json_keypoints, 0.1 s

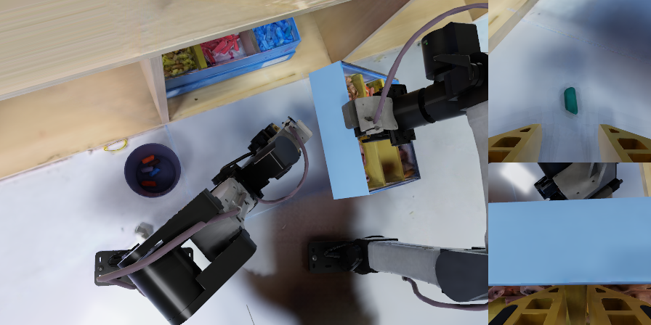R 264 -165 214, -6 39 -92, 99 17 0, 12. L 273 -78 34, 55 -58 -60, -71 -71 3, 39. Camera 129 157 794, 11 -18 -98, -2 -98 18
{"right": {"points": [270.9, -211.4, 324.3, 247.8, -167.4, 213.9, 279.4, -162.1, 214.0]}, "left": {"points": [207.4, -8.5, 106.5, 252.5, -98.5, 34.7, 294.4, -56.7, 33.1]}}

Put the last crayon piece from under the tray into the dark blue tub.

{"right": {"points": [270.9, -211.3, 324.3, 253.7, -166.5, 213.8, 273.4, -163.2, 213.9]}, "left": {"points": [208.0, -9.8, 105.5, 252.8, -100.3, 34.1, 295.4, -57.9, 32.4]}}
